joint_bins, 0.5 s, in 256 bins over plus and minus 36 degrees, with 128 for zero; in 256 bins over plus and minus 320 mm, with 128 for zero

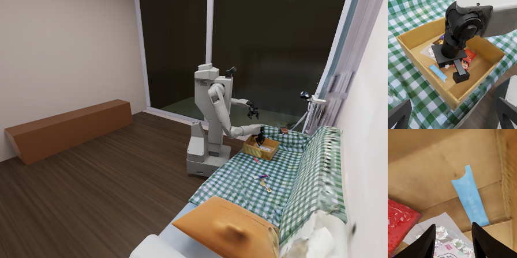R joints -28 -18 59 79 62 1 73, 527 25 71, 15 6 -99, 62 77 14, 39. L joints -16 48 -3 -122 24 34 47, 427 193 322, 33 -75 -57, -88 -46 9, 89. Torso joints -508. Base. Camera 314 -1976 1154, -26 86 -43, 96 29 0

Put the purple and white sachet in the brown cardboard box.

128 127 126 136 125 128 139 121 128 128 128 128 128 128 128 252 128 128 128 128
